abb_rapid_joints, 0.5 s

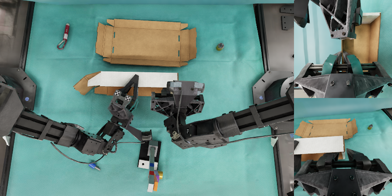R joints 20 26 18 -50 78 137, 37 -91 59, 80 -2 -60, -4 -100 -3, 25. L joints -23 33 24 92 88 -58, 33 29 116, 89 -45 -1, -3 -2 -100, 2. Camera -130 9 684, 20 -2 -98, 1 -100 2
T_ROB_R: MoveAbsJ [19.7,25.9,17.5,-50.1,77.9,137.5], vmax, fine, tool0;
T_ROB_R: g_MoveTo 25.0;
T_ROB_L: MoveAbsJ [-23.0,32.7,23.6,92.1,87.9,-57.9], vmax, fine, tool0;
T_ROB_L: g_MoveTo 2.4;

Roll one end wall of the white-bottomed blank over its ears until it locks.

T_ROB_R: MoveAbsJ [22.9,24.5,15.7,-48.1,81.8,135.6], vmax, fine, tool0;
T_ROB_R: g_MoveTo 26.1;
T_ROB_L: MoveAbsJ [-23.6,32.7,24.6,91.5,87.1,-58.1], vmax, fine, tool0;
T_ROB_L: g_MoveTo 0.0;
